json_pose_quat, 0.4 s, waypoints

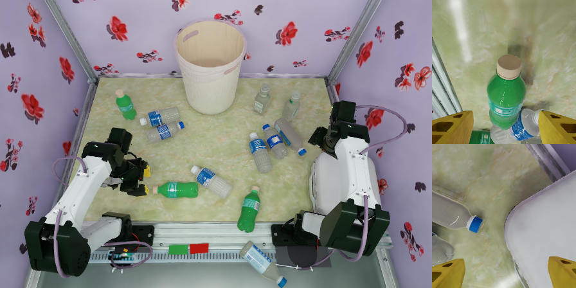R 261 -395 171, 34 -25 -91, -58 -81 0, 66. L 153 227 114, 1 -35 -94, 100 4 -1, 50. Camera -165 0 946, 49 -1 -87, -1 -100 1
{"right": {"position": [0.261, -0.395, 0.171], "rotation": [0.067, 0.930, -0.298, 0.203], "gripper": 0.066}, "left": {"position": [0.153, 0.227, 0.114], "rotation": [0.125, 0.682, 0.710, -0.124], "gripper": 0.050}}

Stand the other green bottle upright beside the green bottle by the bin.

{"right": {"rotation": [0.067, 0.931, -0.297, 0.204]}, "left": {"position": [0.165, 0.215, 0.067], "rotation": [0.138, 0.697, 0.694, -0.115], "gripper": 0.049}}
